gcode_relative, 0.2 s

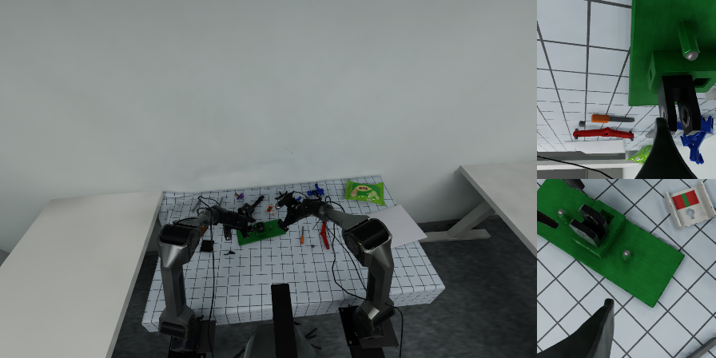R 392 -77 138, 33 34 -88, 69 -72 -2, 100. L 391 79 92, 19 -62 -76, 97 21 7, 39. Camera -113 7 984, 66 -1 -75, -5 -100 -3

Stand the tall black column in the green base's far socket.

T2 G91 G1 X-3.0 Y14.7 Z-0.2 A4.1 B-2.5 C-2.2 S38.6
